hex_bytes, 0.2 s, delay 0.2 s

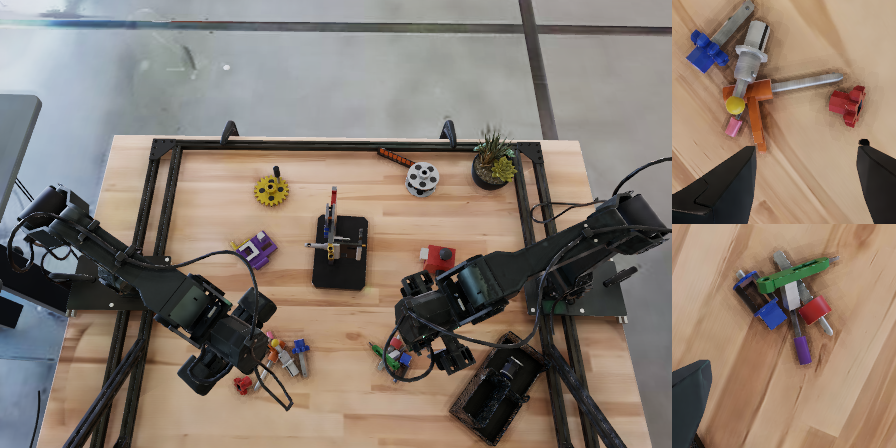R 155 866 169, -21 97 -9, -39 0 92, 80. L -171 870 137, 18 98 -12, -61 2 -79, 41. Camera 1030, 0 91 41, 100 0 0

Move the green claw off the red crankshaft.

80080080080080080000080883287C7B57B4A197FC
